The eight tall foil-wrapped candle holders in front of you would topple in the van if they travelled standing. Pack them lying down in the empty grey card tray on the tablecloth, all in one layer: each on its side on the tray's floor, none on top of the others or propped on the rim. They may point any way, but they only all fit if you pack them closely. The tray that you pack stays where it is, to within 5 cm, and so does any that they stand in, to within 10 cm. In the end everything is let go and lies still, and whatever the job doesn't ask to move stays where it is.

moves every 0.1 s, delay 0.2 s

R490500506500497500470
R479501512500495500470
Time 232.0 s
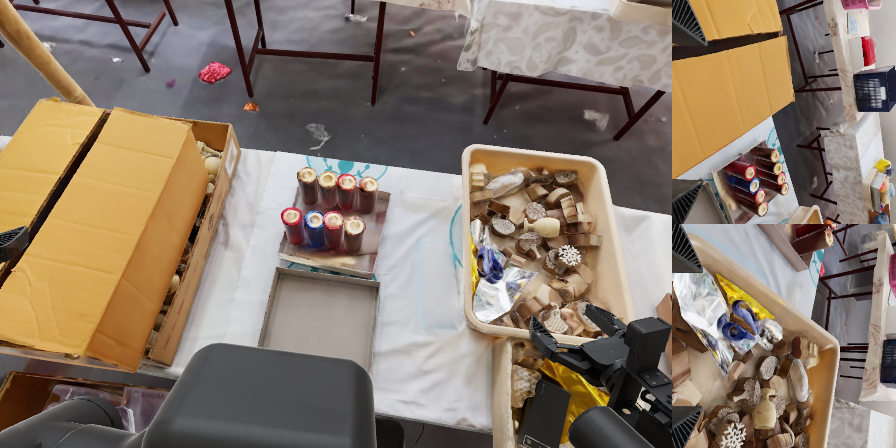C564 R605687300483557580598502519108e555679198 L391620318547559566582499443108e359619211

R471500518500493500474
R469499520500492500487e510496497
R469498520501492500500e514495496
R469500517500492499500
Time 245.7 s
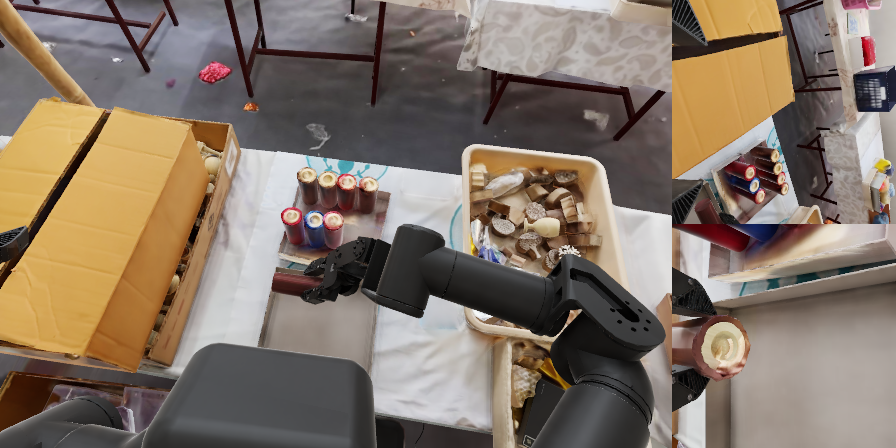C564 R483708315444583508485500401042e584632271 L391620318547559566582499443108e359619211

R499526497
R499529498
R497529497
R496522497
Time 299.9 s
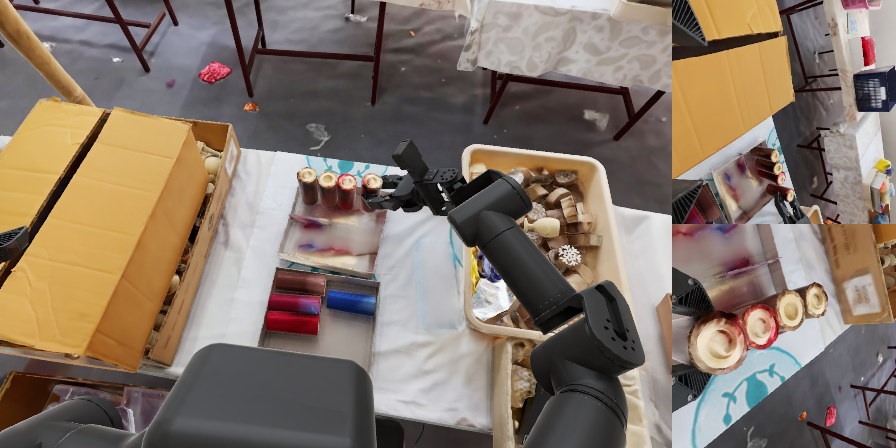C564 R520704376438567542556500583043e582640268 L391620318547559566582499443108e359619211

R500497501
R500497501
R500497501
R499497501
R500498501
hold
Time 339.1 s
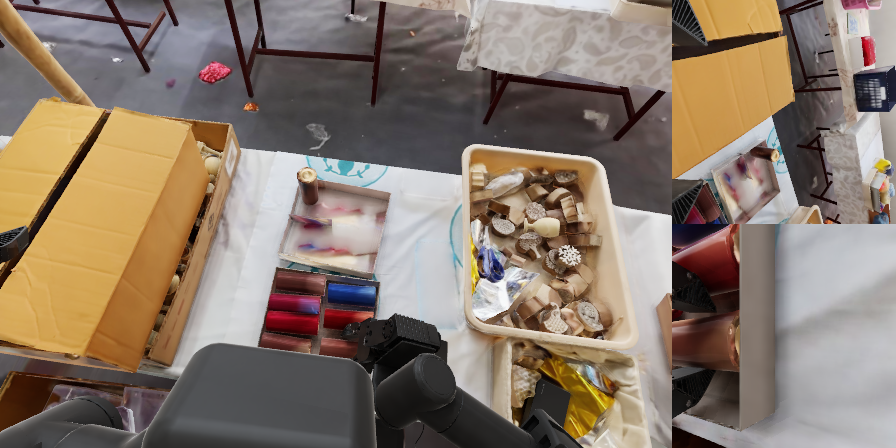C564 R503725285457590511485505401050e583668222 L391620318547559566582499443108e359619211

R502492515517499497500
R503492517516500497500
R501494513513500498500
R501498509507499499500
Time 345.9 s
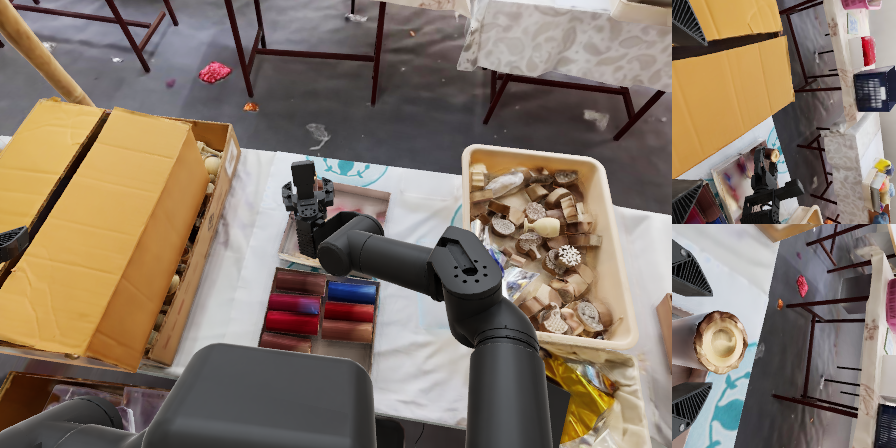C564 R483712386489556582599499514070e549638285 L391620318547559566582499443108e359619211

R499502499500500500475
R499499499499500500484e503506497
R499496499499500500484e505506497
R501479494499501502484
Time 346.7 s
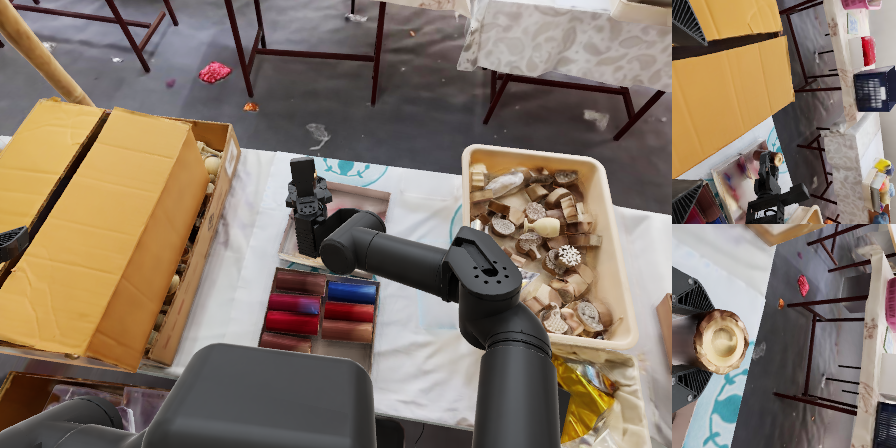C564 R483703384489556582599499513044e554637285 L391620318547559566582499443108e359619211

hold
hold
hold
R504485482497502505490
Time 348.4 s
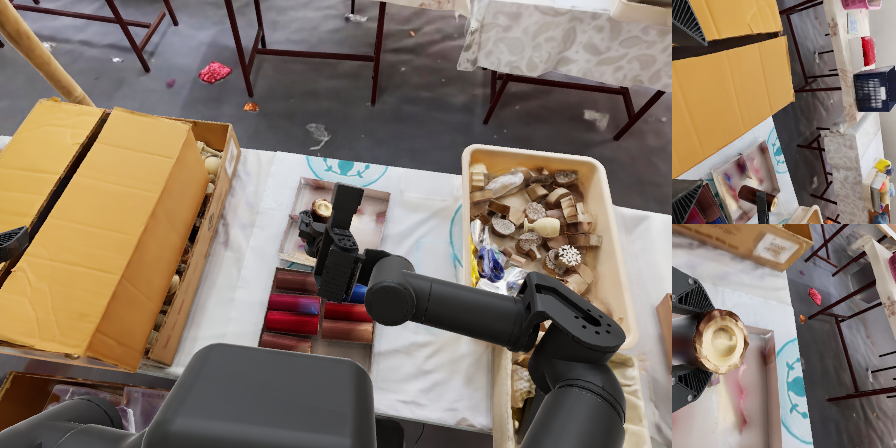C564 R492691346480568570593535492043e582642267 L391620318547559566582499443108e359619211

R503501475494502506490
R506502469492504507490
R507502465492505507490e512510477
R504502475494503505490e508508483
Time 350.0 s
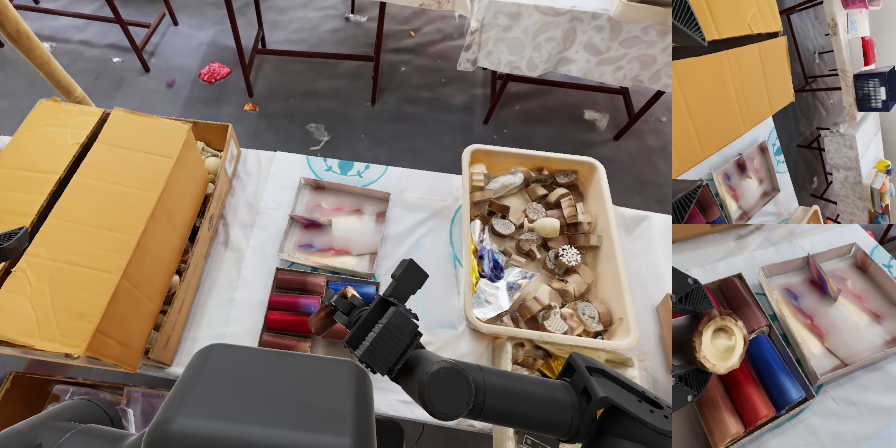C564 R502698299472587540571547447043e596649241 L391620318547559566582499443108e359619211

R504508473487512507490
R503508477487513506490
R502508481487512506490
R501506485488513506490
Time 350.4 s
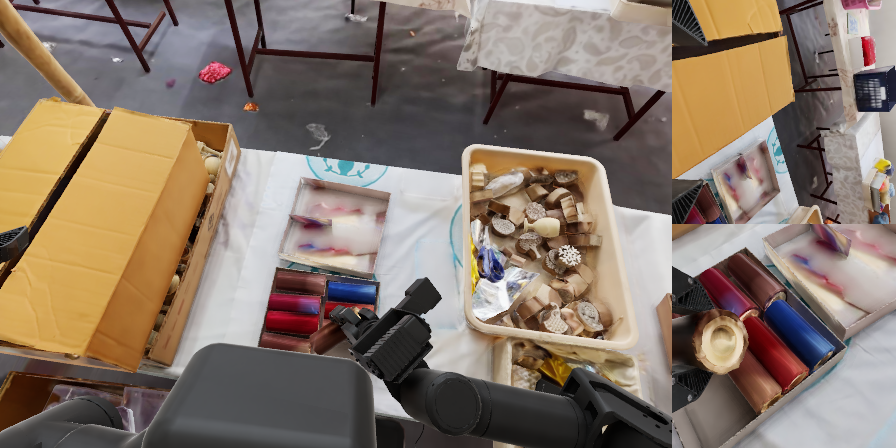C564 R505701289470592527556540427043e596650237 L391620318547559566582499443108e359619211

R501504489489514506490
R499504489489514506490e497504500
R499503492491515507490e499503496
R498502495493515509490
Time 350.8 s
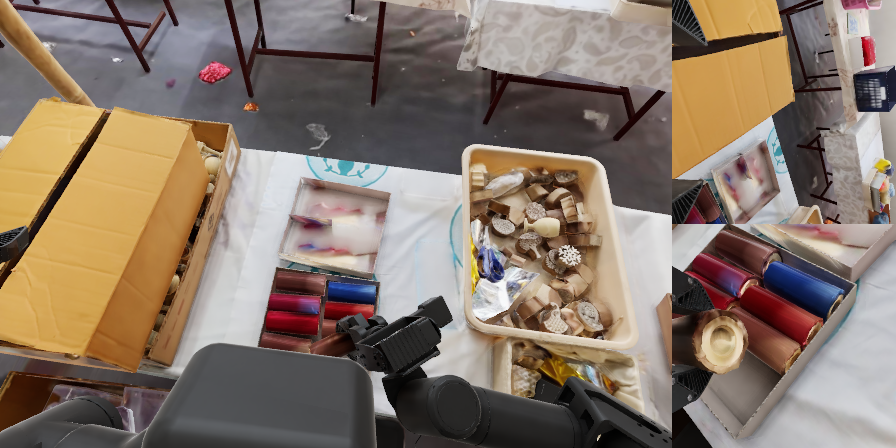C564 R506704283467593517536529411043e595653234 L391620318547559566582499443108e359619211

R498502495494515510490
R500502496494516510490
R500503496493515511490
R501503496492514511490
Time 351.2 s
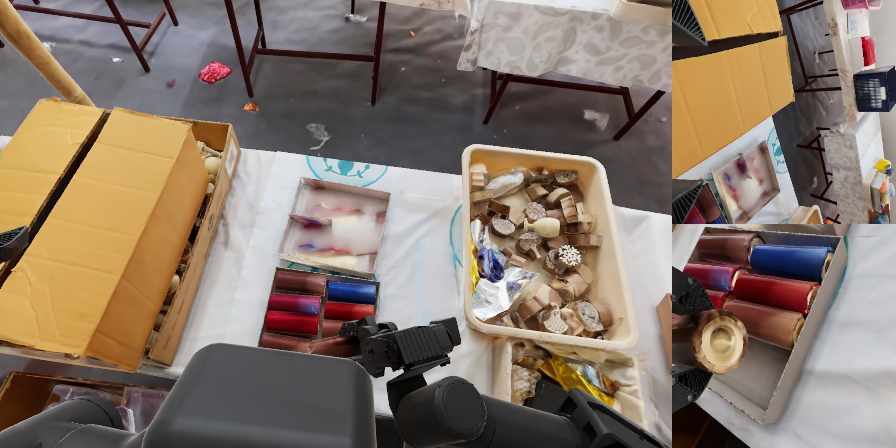C564 R505705282459590516511523403043e595655228 L391620318547559566582499443108e359619211

R502503497490512510490
R501504498489510509490
R501503502493507506490
R500503501495505504490e486514488
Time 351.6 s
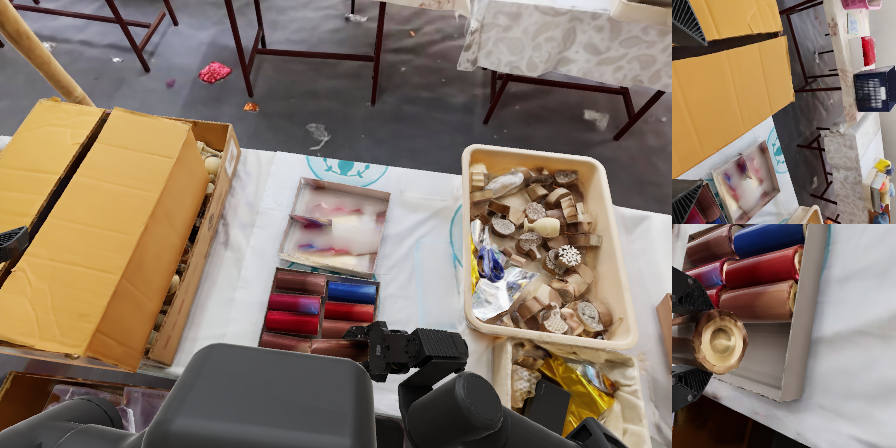C564 R505707280448585511492508401043e593659219 L391620318547559566582499443108e359619211

R500504499494504504490e484516489
R498504498494503503490
R500501501498502501490
R499499502
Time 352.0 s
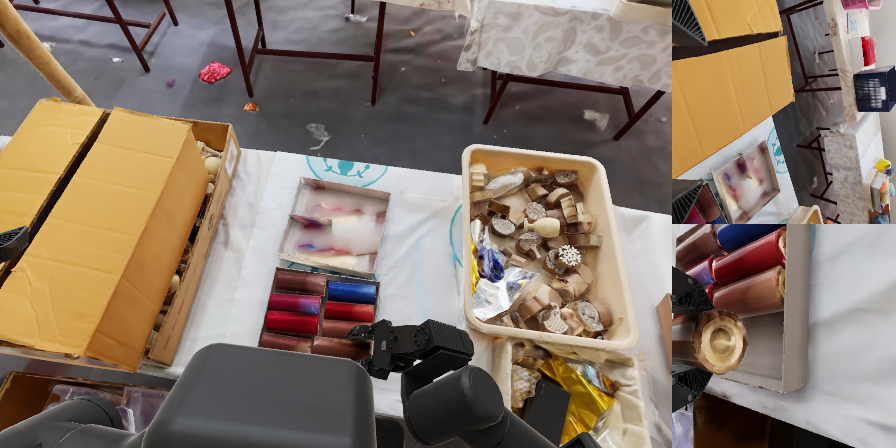C564 R506708279445583507486500401043e589663215 L391620318547559566582499443108e359619211

hold
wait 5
R500506500
R499512499
R500518498
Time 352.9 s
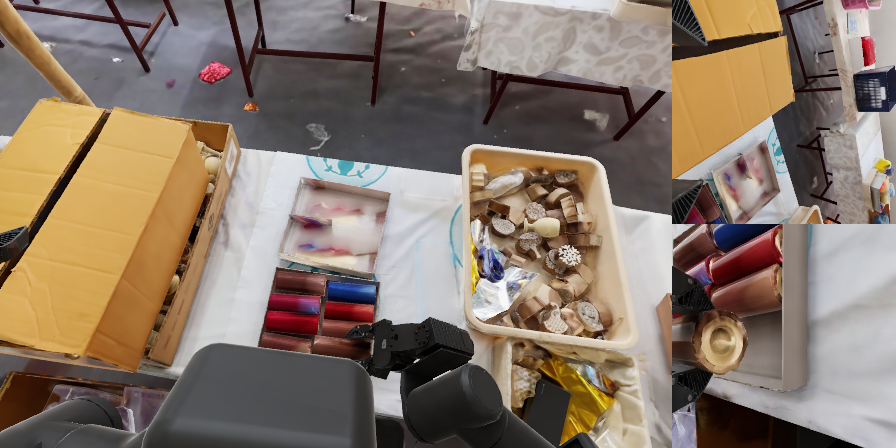C564 R505708280444583508486501401043e588663214 L391620318547559566582499443108e359619211

R500520498
R501519498e492506489
R502516497e492506490
R504512497
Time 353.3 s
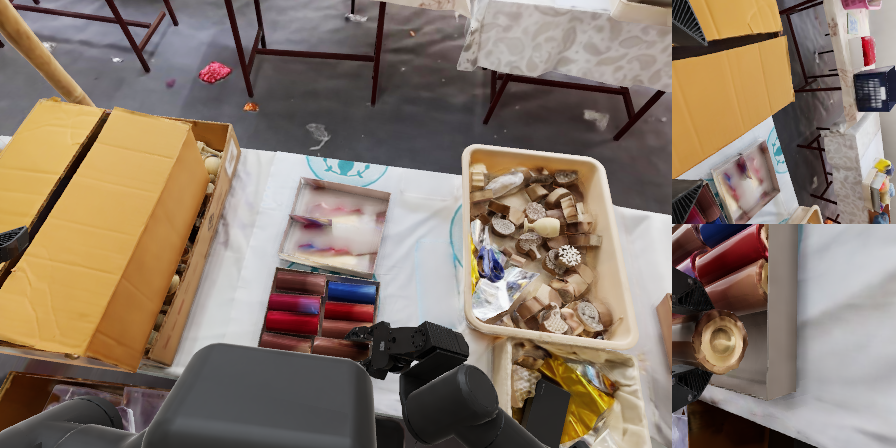C564 R505715280445583509486501401044e587664211 L391620318547559566582499443108e359619211

R506510499
R505508499
R504507499
R503505499499500499514
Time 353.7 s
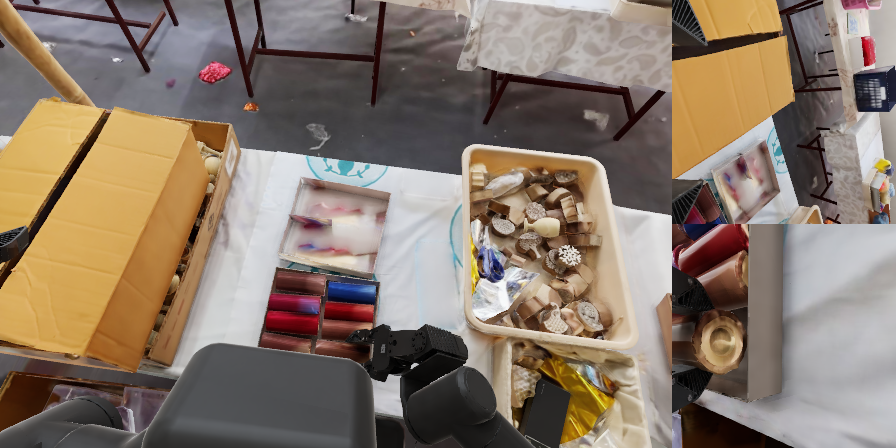C564 R506719280444583508486500401044e586665208 L391620318547559566582499443108e359619211

R503503499499500499507e496503497
R502501499499500500505e495503496
R500500499
R501486499
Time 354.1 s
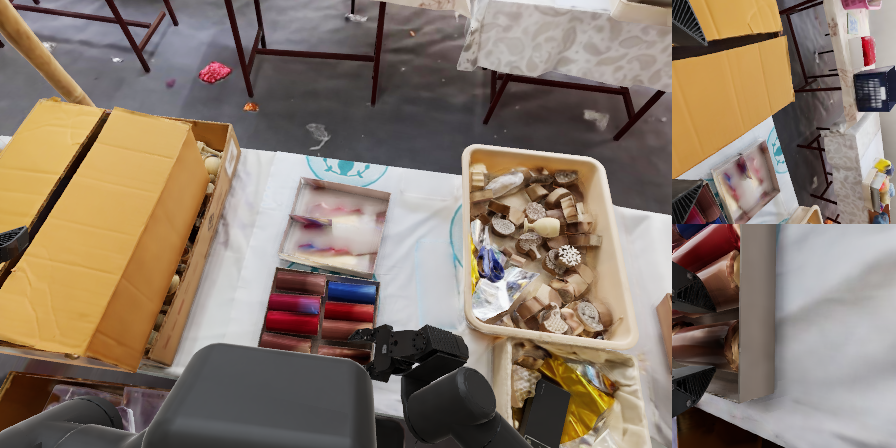C564 R507719279444583508486500401050e586665208 L391620318547559566582499443108e359619211

R501471499
R501463503502500499536
R501463503502500499536
R500463501501499500527
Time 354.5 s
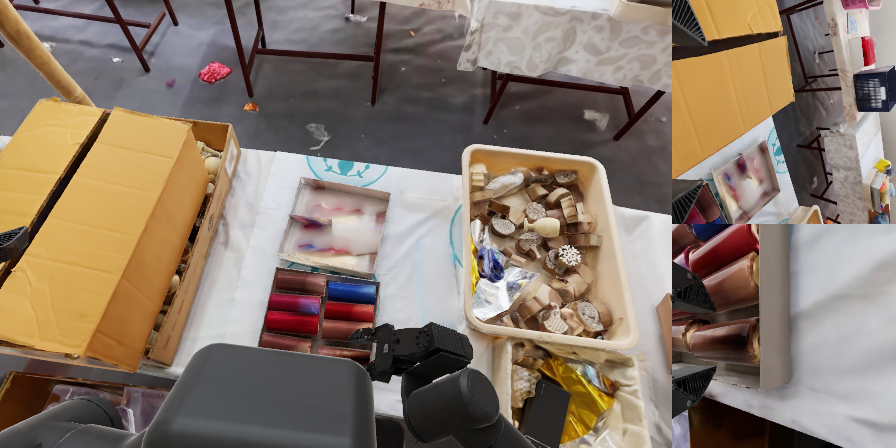C564 R507710279445583508485499401058e586665211 L391620318547559566582499443108e359619211

R500463502501499500510e512490529
R501478503e509491521
R502493504
hold
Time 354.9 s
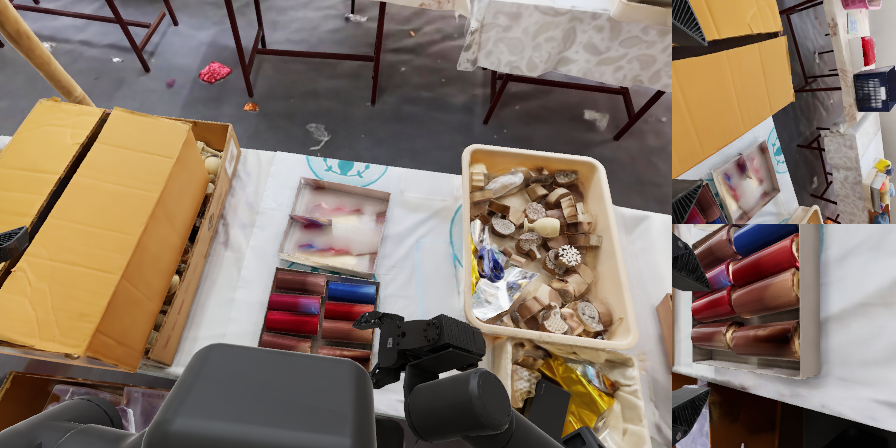C564 R507697279444583508486500401085e589663218 L391620318547559566582499443108e359619211

hold
hold
hold
hold
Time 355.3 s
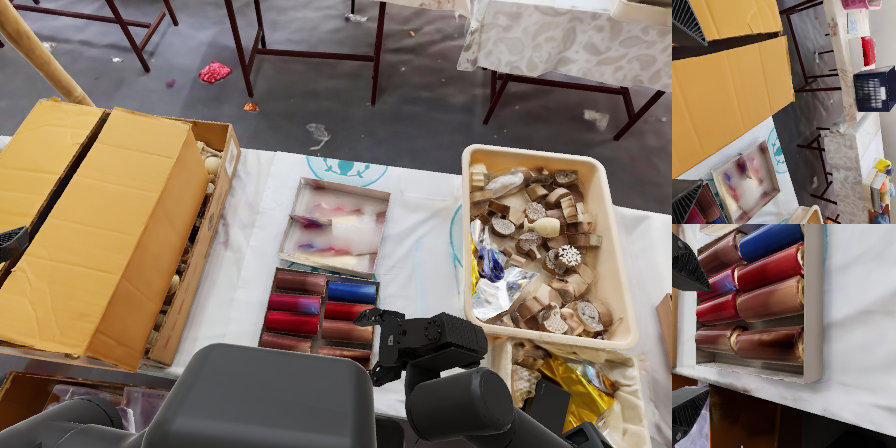C564 R507697279444583508486500401085e590662219 L391620318547559566582499443108e359619211

hold
hold
hold
hold
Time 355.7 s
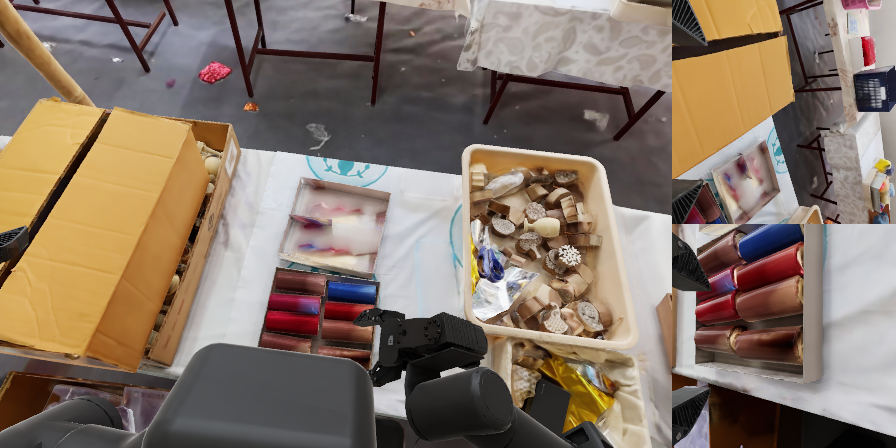C564 R507697279444583508486500401085e590662219 L391620318547559566582499443108e359619211

hold
hold
hold
hold
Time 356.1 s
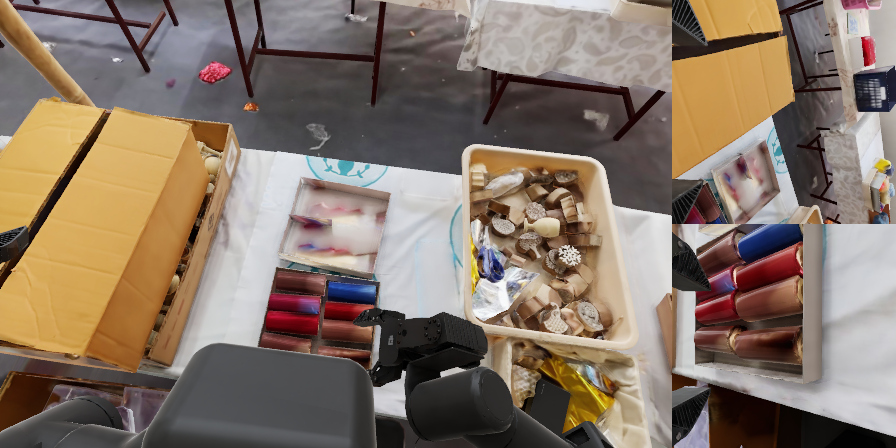C564 R507697279445583508486500401085e590662219 L391620318547559566582499443108e359619211

done
